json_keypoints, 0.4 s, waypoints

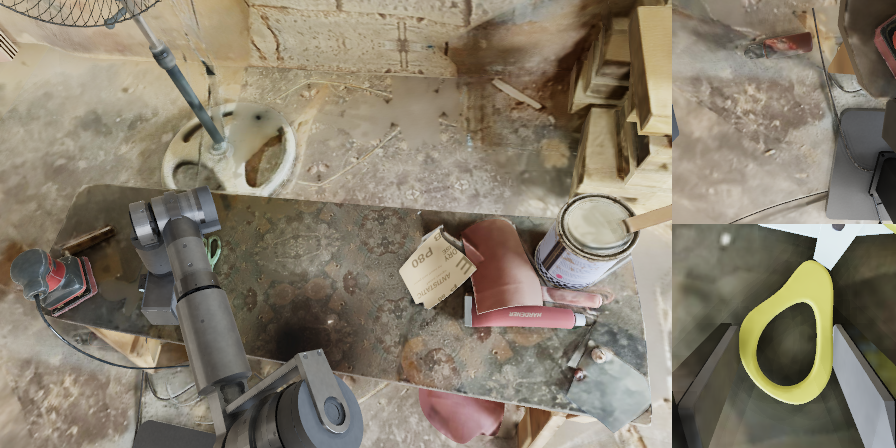R 483 15 15, -7 34 -94, 98 22 0, 36. L 454 432 155, -1 1 -100, 4 -100 -1, 80. Camera 315 -461 727, 43 24 -87, 18 -97 -18
{"right": {"points": [491.4, -25.8, 128.1, 455.5, 8.6, 15.4, 509.8, 20.7, 15.5]}, "left": {"points": [455.0, 430.3, 274.8, 456.1, 381.6, 154.2, 452.5, 481.5, 155.3]}}

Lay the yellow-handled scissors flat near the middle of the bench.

{"right": {"points": [486.8, -25.6, 170.0, 468.1, 12.5, 57.3, 487.6, 16.8, 57.3]}, "left": {"points": [455.0, 430.2, 274.7, 455.9, 381.3, 154.3, 452.5, 481.3, 155.2]}}
